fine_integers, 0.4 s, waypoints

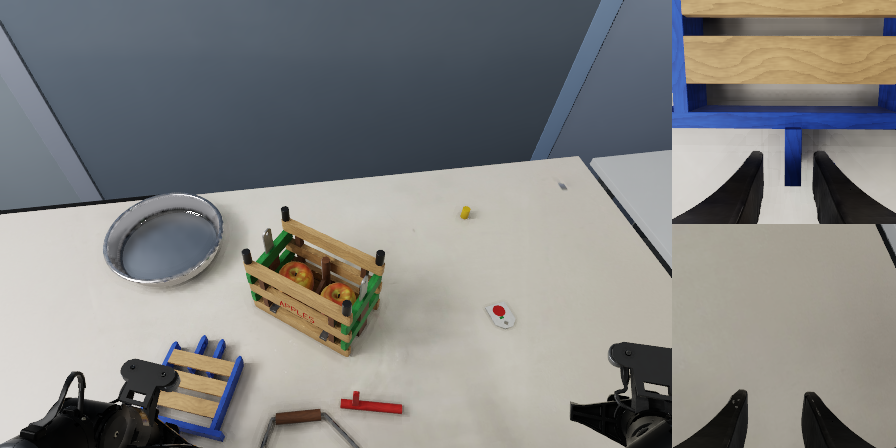R 145 -409 139, 39 -46 -79, -41 -86 30, 28. L 205 247 37, 22 -7 -97, -32 -95 -1, 28. Camera 0 7 746, 65 -7 -76, -10 -99 0
14493,-40930,13935,26007,-4589,6865,2817,20460,24658,3718,30453,-5051,3648,2829

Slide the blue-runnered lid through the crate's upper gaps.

14473,-40924,13932,26011,-4605,6861,2790,20715,24457,1629,30427,-5070,3397,2737
